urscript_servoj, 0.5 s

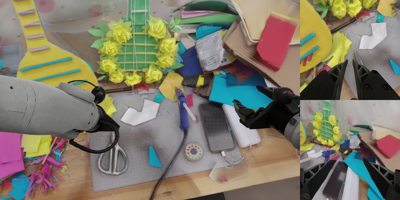R joints -120 -79 124 -134 -5 48 51, 356 -296 166, 77 23 -59, 28 -96 -1, 82. L joints 154 75 -111 -108 -141 9 14, 394 107 59, 21 -13 -97, -53 -85 0, 19. Camera 110 16 824, 39 -7 -92, -19 -98 0
servoj([-2.0861, -1.3826, 2.1651, -2.3358, -0.0786, 0.8369, 0.8983]) # right
rq_move(0) # right
servoj([2.6793, 1.3021, -1.9337, -1.8856, -2.4628, 0.1557, 0.2378]) # left
rq_move(197) # left

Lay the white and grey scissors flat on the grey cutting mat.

servoj([2.7214, 1.2672, -2.0505, -2.2239, -2.8218, -0.2436, 0.5891]) # left
rq_move(144) # left
